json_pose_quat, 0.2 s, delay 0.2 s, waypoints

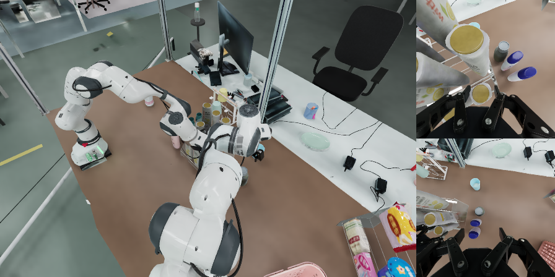R 521 -287 359, 24 5 -97, 19 -98 0, 88. L 450 -71 199, 37 -18 -91, -44 -90 0, 64. Camera -54 -692 1262, 42 51 -76, 78 -63 0
{"right": {"position": [0.521, -0.287, 0.359], "rotation": [0.012, -0.988, -0.097, -0.121], "gripper": 0.088}, "left": {"position": [0.450, -0.071, 0.199], "rotation": [0.047, 0.952, -0.222, 0.206], "gripper": 0.064}}

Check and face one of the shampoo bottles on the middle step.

{"right": {"position": [0.521, -0.280, 0.358], "gripper": 0.065}, "left": {"position": [0.428, -0.062, 0.245], "rotation": [0.048, 0.953, -0.220, 0.204], "gripper": 0.067}}
